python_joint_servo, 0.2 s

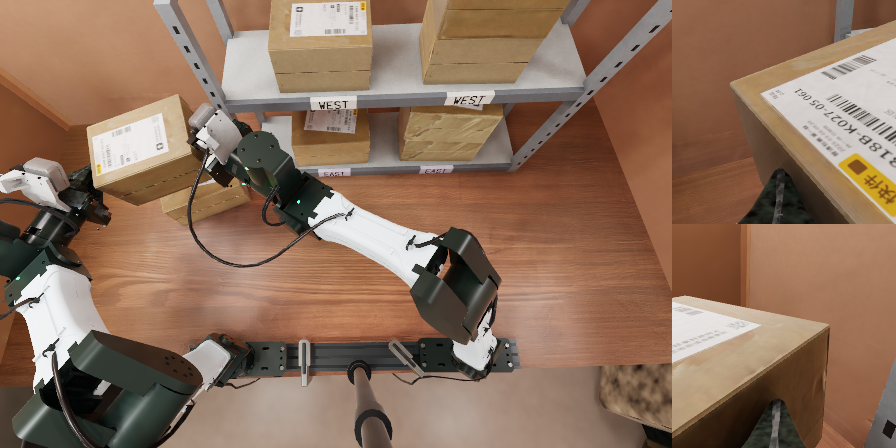R joints 54 120 95 24 -1 -5, 383 259 334, 59 81 1, 80 -59 8, 0. L joints 54 81 54 5 68 23, 330 437 318, 96 -25 -13, -27 -96 -8, 0. Camera 50 10 786, 33 3 -94, -2 -100 -4
right.servo_j([0.942, 2.094, 1.665, 0.412, -0.014, -0.090])
right.gripper.move(0.000)
left.servo_j([0.940, 1.416, 0.950, 0.093, 1.181, 0.408])
left.gripper.move(0.000)

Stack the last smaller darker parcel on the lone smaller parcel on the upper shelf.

right.servo_j([0.928, 1.918, 1.526, 0.304, 0.022, -0.065])
left.servo_j([0.916, 1.210, 0.982, -0.049, 1.196, 0.278])
